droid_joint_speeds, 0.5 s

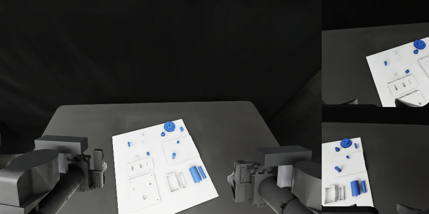R joints 0 73 71 -41 0 -1, 338 -250 214, 73 0 -68, 1 -100 1, 73. L joints -11 84 77 -32 -4 -2, 397 186 209, 76 -7 -64, -11 -99 -1, 68. Camera 269 -7 642, 63 -4 -77, -6 -100 1

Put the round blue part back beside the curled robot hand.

[0.00, 0.00, 0.00, 0.00, 0.00, 0.00, 0.02, 0.16, -0.19, -0.06, -0.14, 0.06, 0.05, 0.01]
